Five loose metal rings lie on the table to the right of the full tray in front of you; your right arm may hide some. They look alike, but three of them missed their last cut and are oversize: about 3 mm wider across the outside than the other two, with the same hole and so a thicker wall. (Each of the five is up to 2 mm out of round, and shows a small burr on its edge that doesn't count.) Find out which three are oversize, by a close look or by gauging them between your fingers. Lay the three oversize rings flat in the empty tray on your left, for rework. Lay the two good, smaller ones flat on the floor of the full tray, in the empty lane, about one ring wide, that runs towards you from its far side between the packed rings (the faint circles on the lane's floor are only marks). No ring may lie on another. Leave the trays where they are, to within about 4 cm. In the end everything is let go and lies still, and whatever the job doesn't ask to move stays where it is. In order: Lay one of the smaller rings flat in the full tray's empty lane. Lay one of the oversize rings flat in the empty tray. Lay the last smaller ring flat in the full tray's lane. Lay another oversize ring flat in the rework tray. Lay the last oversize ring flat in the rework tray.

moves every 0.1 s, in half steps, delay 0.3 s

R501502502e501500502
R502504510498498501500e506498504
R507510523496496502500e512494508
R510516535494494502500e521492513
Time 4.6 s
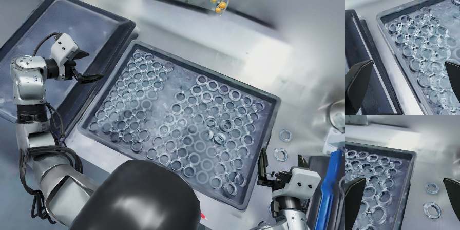C571 R567634273519529594598501480082e532646213 L443638336565560546559499419082e421623273

R512522545491494504500e524488516
R515526552489492505500e530484520
R517530558487494505500e533480523
R521536561487496505500e535478522
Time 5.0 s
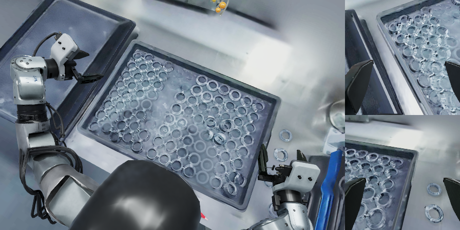C571 R568636277517532593598501482082e534645214 L443638336565560546559499419082e421623273

R524538559485498506500e536474524
R529540555483500505500e537470526
R535540548483504505500e535468527
R541540541483508505500e534466525
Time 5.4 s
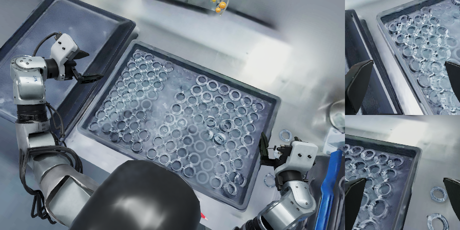C571 R571642286513540591599503484082e539642218 L443638336565560546559499419082e421623273

R546538533483512505500e533464523
R553532524484518502500e531462522
R556530514484520502500e527464519
R558524504486522502500e525466518
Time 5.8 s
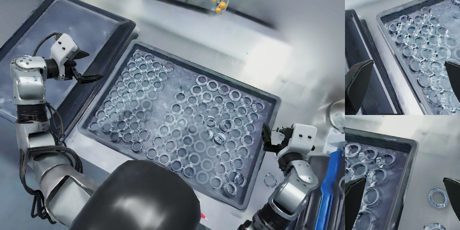C571 R577650294514551585598503482082e546637222 L443638336565560546559499419082e421623273

R559518497489524500500e521466515
R555512492491522499500e518470512
R549502493494520500500e515474511
R541496494496516500500e513478510
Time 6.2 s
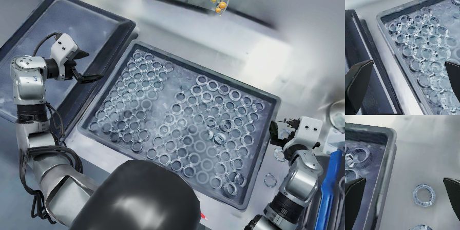C571 R586657296523561576595501470082e550631226 L443638336565560546559499419082e421623273

R529492497499512498500e509484505
R518488501503506497500e505492502
R509482505506502498500
R509480505
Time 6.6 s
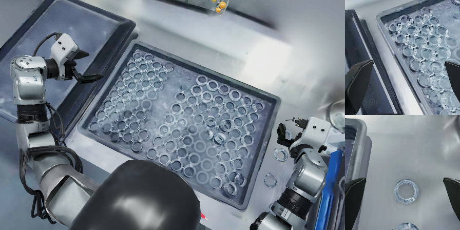C571 R593660293530566569592499460082e553627227 L443638336565560546559499419082e421623273

R507482506
R507482506
R509482505
R507482506
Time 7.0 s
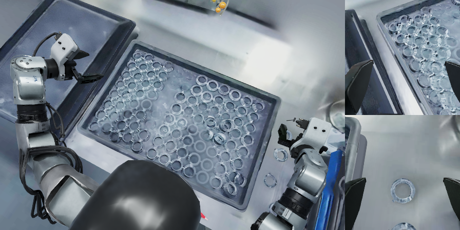C571 R594660293532566569591499459082e553627227 L443638336565560546559499419082e421623273

R507480506
R507480506
R507480506
R507480506
R507480506
R507480506
R507480506
R505482507
R504488505
R503494501
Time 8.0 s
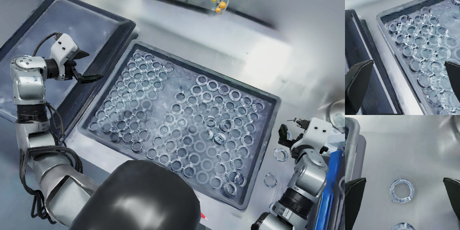C571 R595660293532565569591499459082e553627227 L443638336565560546559499419082e421623273

R503496501
R503496501
R502496499
hold
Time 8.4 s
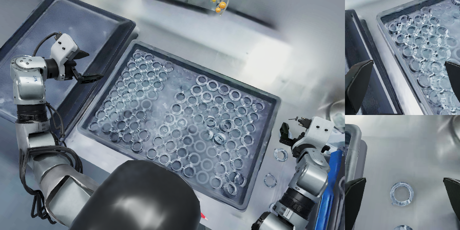C571 R595659294532564570591499459082e553626227 L443638336565560546559499419082e421623273

hold
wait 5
R499530503500500500480
R499560503500500500480
R501572502497500499488
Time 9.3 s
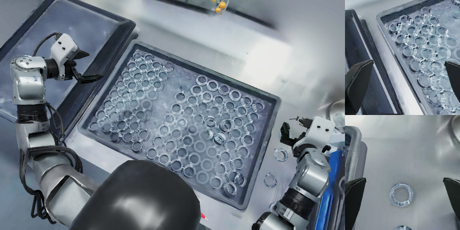C571 R595658294532564570591499459082e553626227 L443638336565560546559499419082e421623273

R502574499
R502574499
R499560503
R500546500
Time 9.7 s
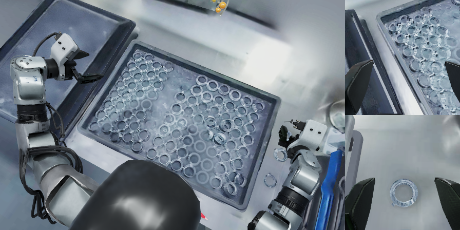C571 R595667294532564570591501458063e551628228 L443638336565560546559499419082e421623273

R498526501
R496512502
R497504503499498498462
R495502504499498498462
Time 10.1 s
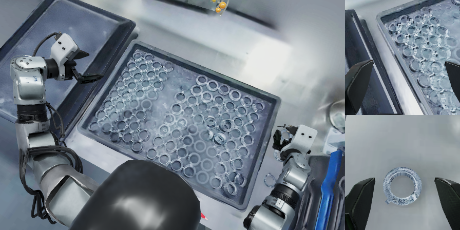C571 R595676294533564569590500457063e550628231 L443638336565560546559499419082e421623273

R495504504499498498475
R495502504499498498487
R494502502497498499487
R494502502497498499487
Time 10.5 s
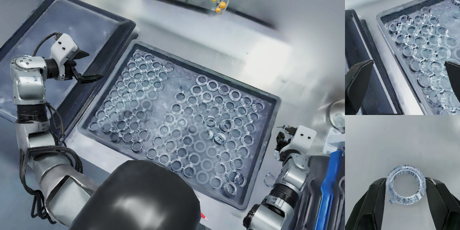C571 R595677294533564570590500457039e550628231 L443638336565560546559499419082e421623273

R496492502
R497482503
R495458504500492504490
R493438505501488508490
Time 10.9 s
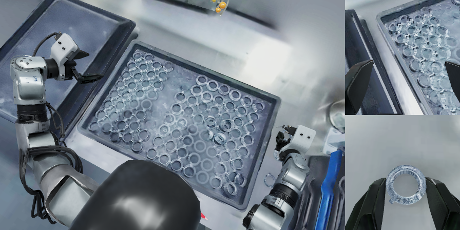C571 R595677294533564569590500457039e550628231 L443638336565560546559499419082e421623273

R474416511500476515490
R453402524500464522490
R427410532499456520490
R409428537499454518490
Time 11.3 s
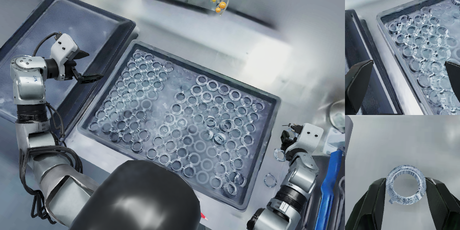C571 R595669293528565570592502461039e552627229 L443638336565560546559499419082e421623273

R402458536499458513490
R412470534499466509490
R416478533500468506490
R437484526500476504490
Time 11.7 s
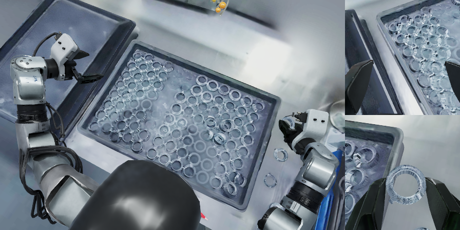C571 R584655299503567574598513484039e555621231 L443638336565560546559499419082e421623273

R438488523501478502490
R429492527501478502490
R414488533503472503490
R435488527503478501490
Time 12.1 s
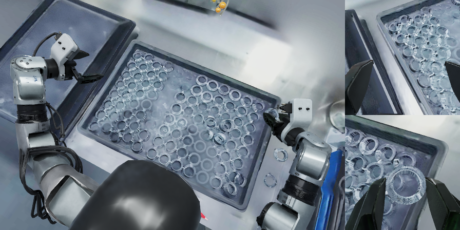C571 R571651304489567573599516501039e554620233 L443638336565560546559499419082e421623273

R436492524503480501490
R426494526503478501490
R413494530503474501490
R436492522504480498490
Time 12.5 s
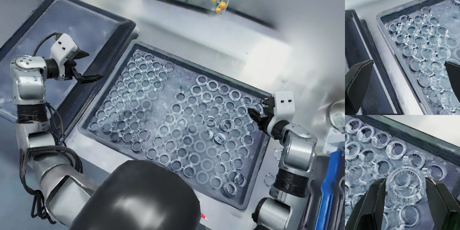C571 R560650308479566572598517514039e552620236 L443638336565560546559499419082e421623273

R435496520504480498490
R429496523504480498490
R414496527503476497490
R437494522503482497490
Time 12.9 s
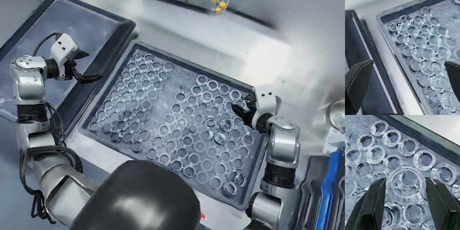C571 R548650311470566569595517526039e549621239 L443638336565560546559499419082e421623273

R437498520505482496490
R430500520505480496490
R419500523504478494490
R440498518504484494490
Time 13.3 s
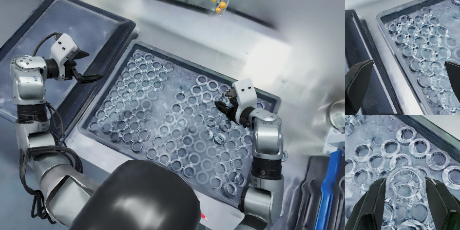C571 R535650315462565565591516537039e546621243 L443638336565560546559499419082e421623273

R441502514504484494490
R433502515506482493490
R416502517506478493490
R439500514504484494490
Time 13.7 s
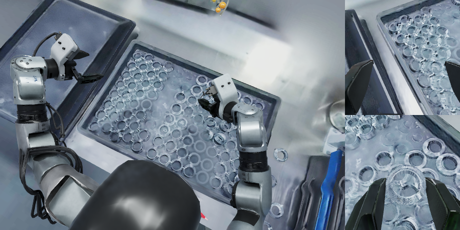C571 R523651317455565562587515548039e541622246 L443638336565560546559499419082e421623273

R440504512506484493490
R435506510506482493490
R424506510508478492490
R438504508506482493490
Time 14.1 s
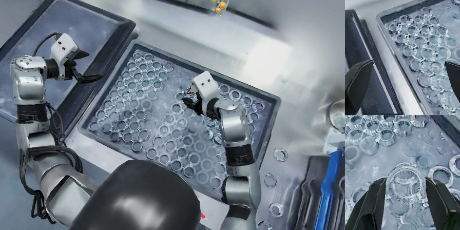C571 R511651319450565558581512557039e536622249 L443638336565560546559499419082e421623273

R452510505508484492490
R460514503508486492490
R465514504508488492490
R470516501504490494490
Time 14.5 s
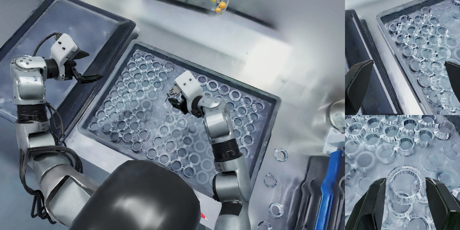C571 R500653320446564554575508566039e532621251 L443638336565560546559499419082e421623273

R479512502504492494490
R481510501505492496490
R479508502505492496490
R477508501505492496490
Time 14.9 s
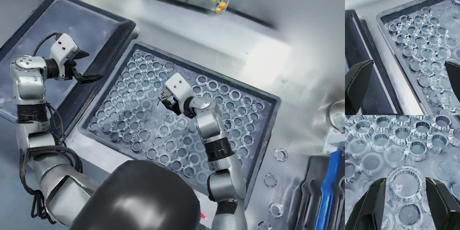C571 R494655320444565552571504571039e529622252 L443638336565560546559499419082e421623273

R480508499503494497490
R484504502504494498490
R490502502
R492502501
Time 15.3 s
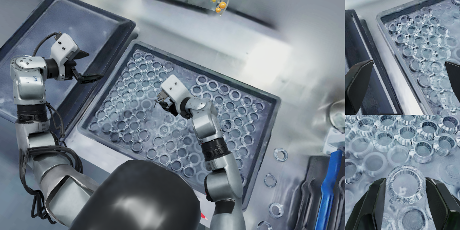C571 R492657320443565551568502573039e528622252 L443638336565560546559499419082e421623273

R492498501
R492498501
R492498501
R492498501
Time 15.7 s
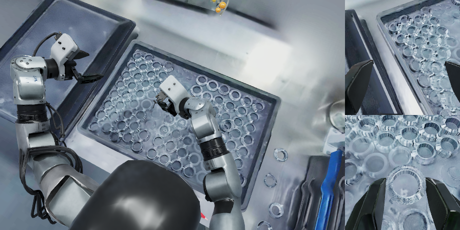C571 R491658320443564551567501574039e527622252 L443638336565560546559499419082e421623273

R494498500
R492498501
R492498501
R494498500
R494498500
R494498500
R494498500
R494498500
R494498500
R494500500
R494500500
R494500500
R494500500
R494500500
R496498500
R496498500
R496498500
R496500502
R496500502
R496520502
R494536500
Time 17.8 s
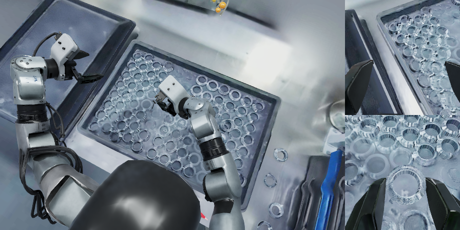C571 R491658320443564551567501574039e527622252 L443638336565560546559499419082e421623273

R496546500
R498542501
R499532503
R498526501
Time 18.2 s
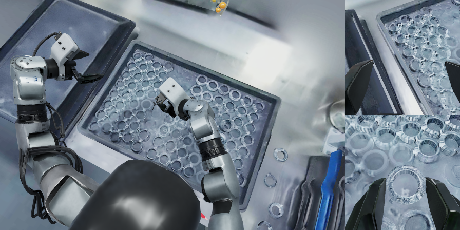C571 R491662320443564551567501574039e526623252 L443638336565560546559499419082e421623273

R498514501
R496506502
R496502500501500497514
R497502499499500498510
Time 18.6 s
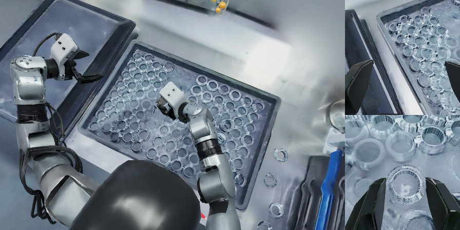C571 R491667320443564551567501574039e524624252 L443638336565560546559499419082e421623273

R495502498499498498508
R497504499
hold
hold
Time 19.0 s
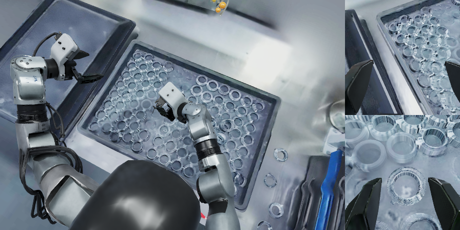C571 R490667320443564551567501574049e524624252 L443638336565560546559499419082e421623273

R497486499
R499470498
R519444499494508507513
R537426500488514514513
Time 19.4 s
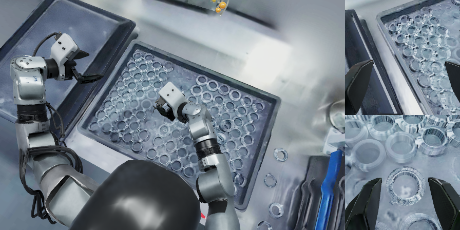C571 R490667320443564551567500574049e524624252 L443638336565560546559499419082e421623273

R558436498487520516508
R565454495489520515500
R570470492492522512500
R572478490493522509500
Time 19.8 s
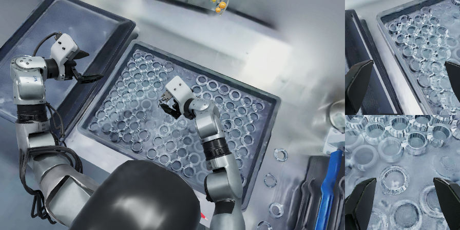C571 R497659321445565552572504570060e529623252 L443638336565560546559499419082e421623273

R570482486495522509500
R574484485496524506500
R552486489498516505500
R551488488499518503500
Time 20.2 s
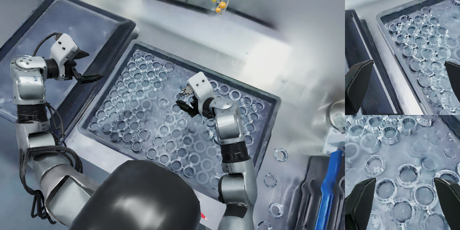C571 R511654319450565556580511559061e536622250 L443638336565560546559499419082e421623273

R562490483499520503500
R578490479499526503500
R553488487499518503500
R553490482499518503500
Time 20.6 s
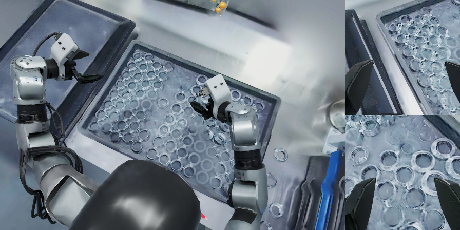C571 R522653317456566560586513549061e541622246 L443638336565560546559499419082e421623273

R562492477500522500500
R576492469500526500500
R554492478500518500500
R555492475500520500500
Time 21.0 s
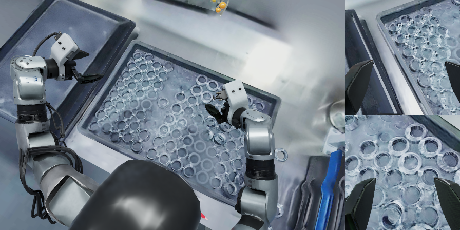C571 R533652313464567565592513537061e545623242 L443638336565560546559499419082e421623273

R561494470500522500500
R573496463499526498500
R556494473502520499500
R555496471502520499500
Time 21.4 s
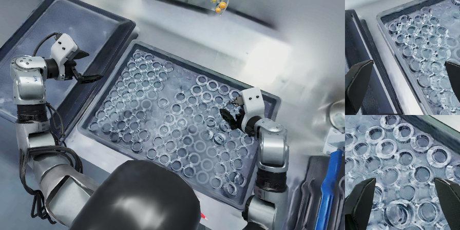C571 R544652308473568568596512525061e549624237 L443638336565560546559499419082e421623273

R561496464501522497500
R573496457500528496500
R553496467501520497500
R553498465501520497500
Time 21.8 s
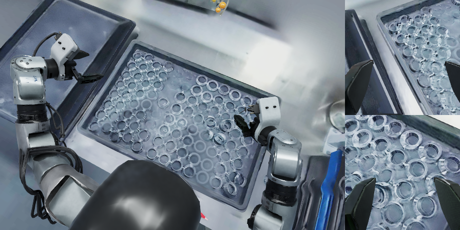C571 R555652302484569570599511513061e552625231 L443638336565560546559499419082e421623273

R560502458499524498500
R570506449498528496500
R554502463501522497500
R554506463500522496500
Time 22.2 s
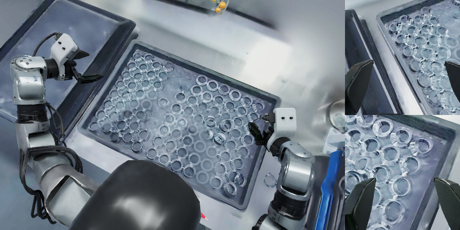C571 R565653296495570571600508500061e553626226 L443638336565560546559499419082e421623273

R560510456500524496500
R566514449500526494500
R555508460501522493500
R543514469499518492500
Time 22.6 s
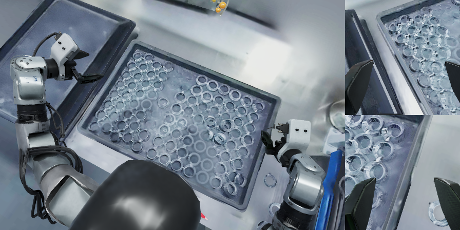C571 R574655289505571570599507486061e554628221 L443638336565560546559499419082e421623273

R536520477500518494500
R530526479498516494500
R525524481498514496500
R523520482498512496500
